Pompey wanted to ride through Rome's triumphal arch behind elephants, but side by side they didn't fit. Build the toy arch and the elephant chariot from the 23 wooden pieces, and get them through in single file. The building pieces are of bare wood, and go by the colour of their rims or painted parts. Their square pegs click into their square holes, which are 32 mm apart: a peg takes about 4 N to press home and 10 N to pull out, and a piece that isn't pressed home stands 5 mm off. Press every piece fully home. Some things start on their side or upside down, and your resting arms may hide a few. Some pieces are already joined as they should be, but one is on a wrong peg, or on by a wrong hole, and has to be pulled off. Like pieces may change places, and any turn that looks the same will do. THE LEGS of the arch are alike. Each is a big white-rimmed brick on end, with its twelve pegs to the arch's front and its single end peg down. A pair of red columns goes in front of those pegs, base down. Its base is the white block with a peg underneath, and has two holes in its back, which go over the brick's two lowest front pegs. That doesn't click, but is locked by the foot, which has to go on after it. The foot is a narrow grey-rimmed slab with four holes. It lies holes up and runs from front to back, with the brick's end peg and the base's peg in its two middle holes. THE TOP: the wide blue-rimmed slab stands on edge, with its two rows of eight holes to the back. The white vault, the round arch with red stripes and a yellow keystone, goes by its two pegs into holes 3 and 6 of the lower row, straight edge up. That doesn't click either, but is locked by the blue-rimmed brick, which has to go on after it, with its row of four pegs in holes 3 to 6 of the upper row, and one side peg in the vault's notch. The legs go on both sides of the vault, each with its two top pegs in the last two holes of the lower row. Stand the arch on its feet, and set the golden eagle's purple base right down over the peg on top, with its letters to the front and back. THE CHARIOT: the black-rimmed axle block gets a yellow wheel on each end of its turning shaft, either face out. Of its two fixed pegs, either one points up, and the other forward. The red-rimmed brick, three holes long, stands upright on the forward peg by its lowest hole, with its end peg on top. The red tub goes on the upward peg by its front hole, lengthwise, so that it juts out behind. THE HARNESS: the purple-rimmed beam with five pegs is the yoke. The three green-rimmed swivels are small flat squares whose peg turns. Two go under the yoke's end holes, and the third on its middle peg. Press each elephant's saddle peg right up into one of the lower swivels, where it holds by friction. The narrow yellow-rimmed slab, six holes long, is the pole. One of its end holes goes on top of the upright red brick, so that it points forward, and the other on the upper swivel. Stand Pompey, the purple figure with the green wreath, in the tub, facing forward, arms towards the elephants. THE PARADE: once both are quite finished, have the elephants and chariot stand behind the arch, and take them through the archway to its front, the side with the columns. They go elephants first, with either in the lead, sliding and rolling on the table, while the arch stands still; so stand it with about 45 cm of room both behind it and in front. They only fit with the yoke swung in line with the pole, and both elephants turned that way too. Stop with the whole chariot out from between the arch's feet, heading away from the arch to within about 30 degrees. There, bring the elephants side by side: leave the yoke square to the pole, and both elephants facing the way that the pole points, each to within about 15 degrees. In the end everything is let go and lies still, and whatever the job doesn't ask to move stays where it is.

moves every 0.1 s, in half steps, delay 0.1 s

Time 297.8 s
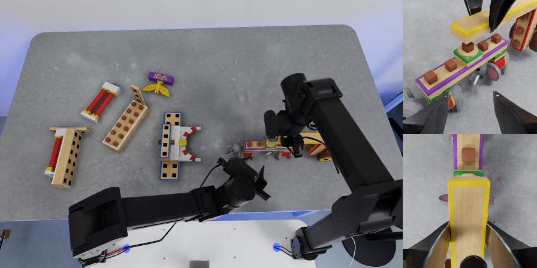C567 R560682323500600499499501600031 L540687307560543567575499434044

hold
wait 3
R502506500500500498490
R502512500
R502516500503500497490
R500512500
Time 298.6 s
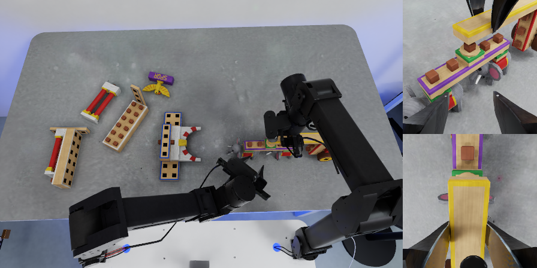C567 R561683323501600499499501600031 L540687307559543568576500435044

R500506500
R500502500
hold
hold
R498502498
R496504499
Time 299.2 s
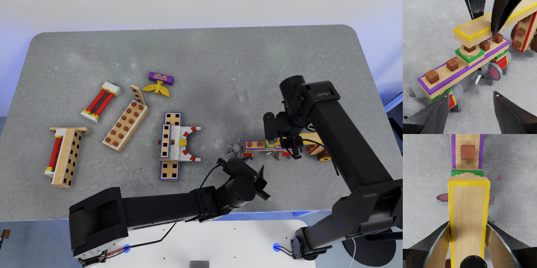C567 R561684323501600500499500600031 L540687307559543568576500435044

R496502499
hold
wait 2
R502506498
R502508498
R502510500
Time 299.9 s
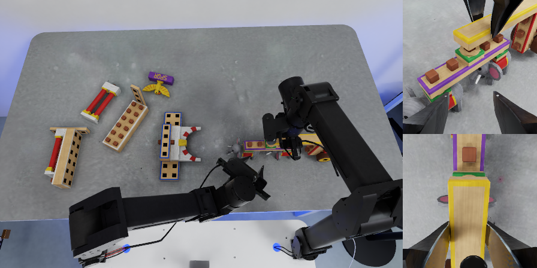C567 R561685323501600500498500600031 L540687307559543568576500435044

R502508502
R502510502
R502512502
R502512502
R500510500
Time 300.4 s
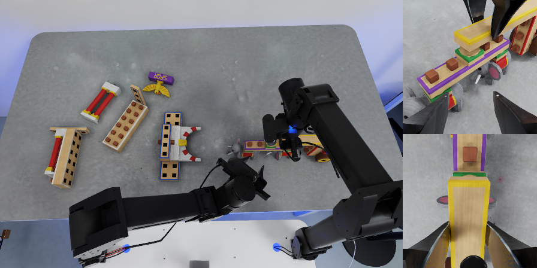C567 R561685323501600501499499600031 L540687307559543568576500435044

R500510500
R500508500
R500508500
R500508500
R500506500
R500506500
R500506500
R500506502
R500506500
R500506500
R500506502
R500506502
R500506500
R500506502
R501504504
R501504504
R503504503
R502506500
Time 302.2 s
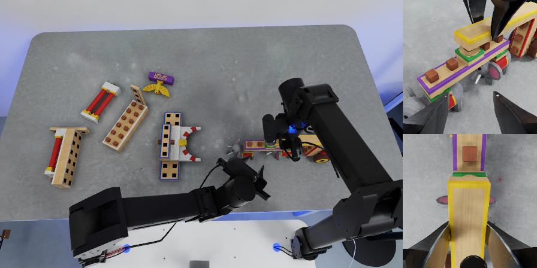C567 R561685323501600501499499600031 L540687307559543568576500435044

R502506498
R498504498
R493500496
R492500498
R492498500
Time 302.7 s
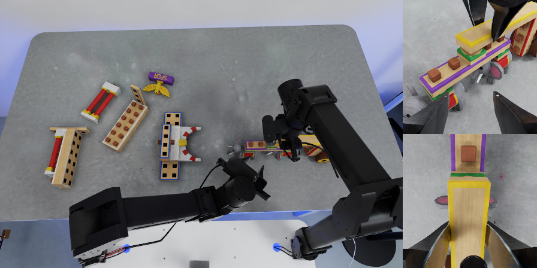C567 R562687323503600501499499600031 L540687307559543568576500435044

R493498503
R493498503
R496498501
R498498502
R496498499
R494498499
R494498499
R494498499
R494498499
R494498499
R494498499
R494498499
R494498499
R494498499
R494500499
R494500499
R494500499
R496500499
R496500499
R496506499
R496510499
R496516499
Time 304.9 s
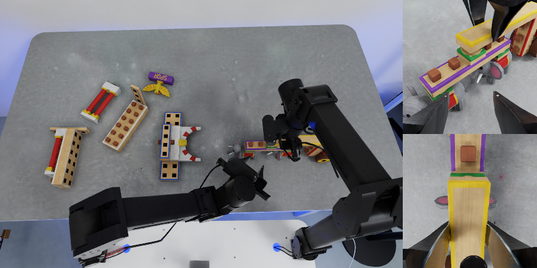C567 R562687323503600501499499600031 L540687307559543568576500435044

R496518499498500502490
R496514499
R496510499
R496510499
R496508499
R496508499
R496510499
R496510499
R496508499
R496508499
R496510499
R496510499
R496508499
R498508500
R496504499
R496498499
hold
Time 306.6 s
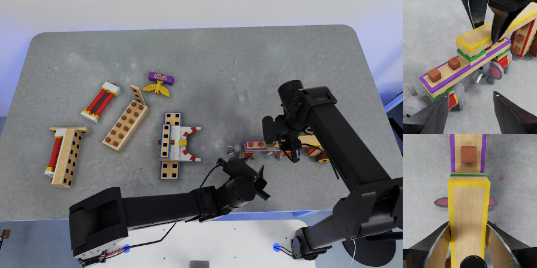C567 R561688323502600501499499600031 L540687307559543568576500435044

hold
hold
hold
R498500500500500500517
R498500500500500500517
R498500500500500500514
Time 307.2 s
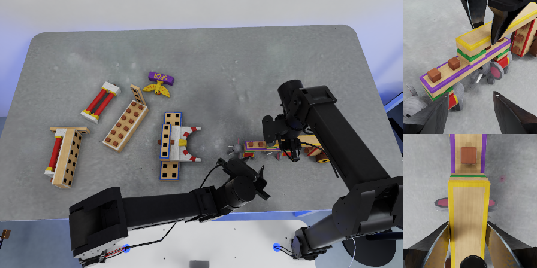C567 R560688323501600500499500600038 L540687307559543568576500435044

R512498503501500494500
R514498503502500492500
R512498503503500495500
R508498502
R504490501
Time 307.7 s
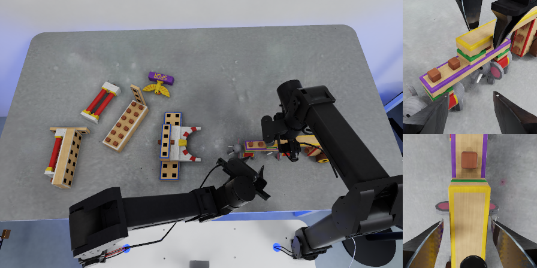C567 R560688323501600500499500600046 L540687307559543568576500435044

R502484500
R512448492500504500500
R519416486499506504500
R538428467496514509500
R549460453493522515500
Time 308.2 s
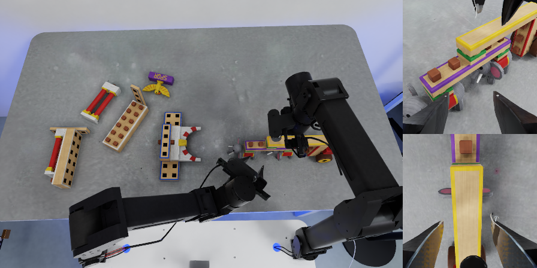C567 R564678322500600501503499600046 L540687307559543568576500435044

R546480455490520516500
R544490456494524519500
R545498452495528523500
R548506455497532526500
R545512463500530527500
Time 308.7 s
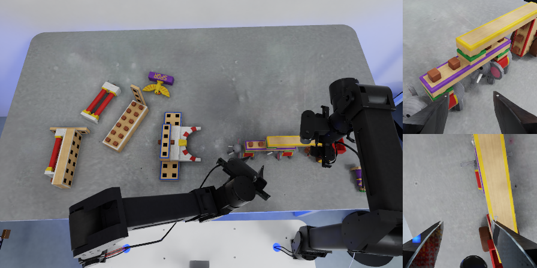C567 R577674312487599498525505597046 L540687307559543568576500435044

R539516470502530527500
R538516475507532526500
R537518479509532524500
R537518479511532523500
R535518479516532522500
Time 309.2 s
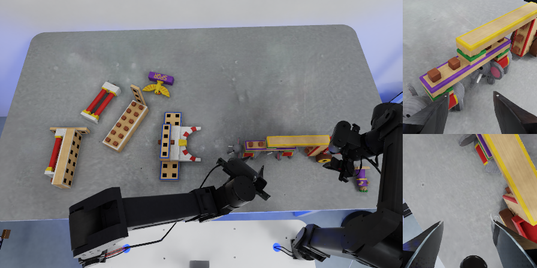C567 R588678304470595506550510586046 L540687307559543568576500435044

R535518481516532522500
R534518483518532520500
R534518483519532518500
R535516481521532517500
R537514481521534515500
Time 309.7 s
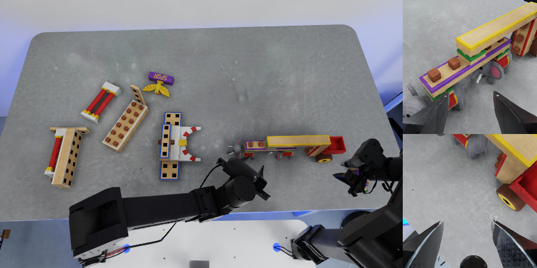C567 R598683298461588527571511569046 L540687307559543568576500435044

R537514481524534511500
R539516482525534509500
R541516480525532507500
R543516481525532507500
R544518477525534505500
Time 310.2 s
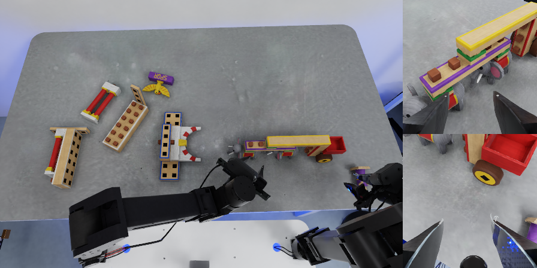C567 R608688292465579551588508547046 L540687307559543568576500435044

R546520475526534503500
R553524472525534499500
R557528471525534497500
R539518482519520498500
R532518484515516497500
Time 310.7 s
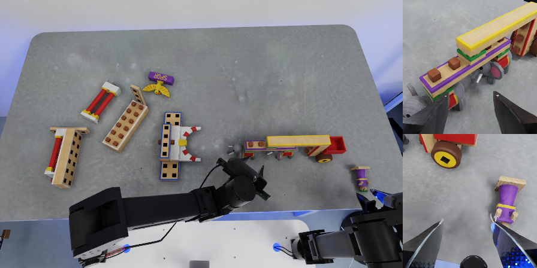C567 R619694285481568571597505522046 L540687307559543568576500435044

R532520482515518497500
R535524479515520497500
R530518484513514497500
R521516496511510496500
R516516503509508496500
